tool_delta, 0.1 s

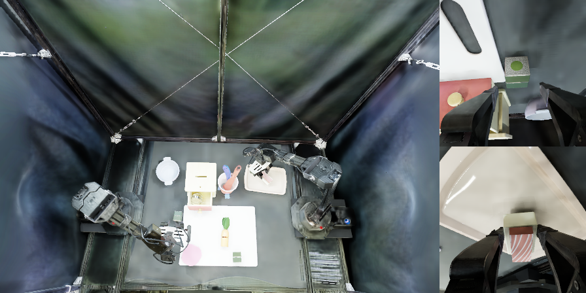R 262 1196 422, 18 96 -23, 77 1 64, 35. L -182 1169 170, 3 87 49, -100 0 8, 51. Camera 1236, 2 90 44, 100 -2 0

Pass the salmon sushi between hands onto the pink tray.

R504502513500500500487 L500500500500500500499
